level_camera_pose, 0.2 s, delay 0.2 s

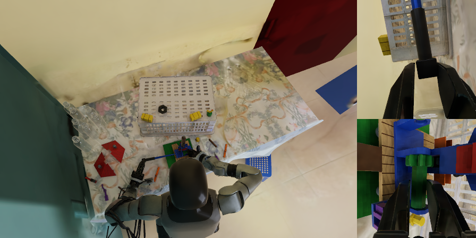R 59 1081 319, -60 62 50, -16 -71 69, 15. L -180 1082 268, 30 3 96, -15 99 2, 22. Camera 1163, 0 90 43, 100 0 0
R515770330440562550484429569015 L455770317530503596485599502022

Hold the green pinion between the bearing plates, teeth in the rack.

R514770329438562548484429569000 L464771315536502593492600501000
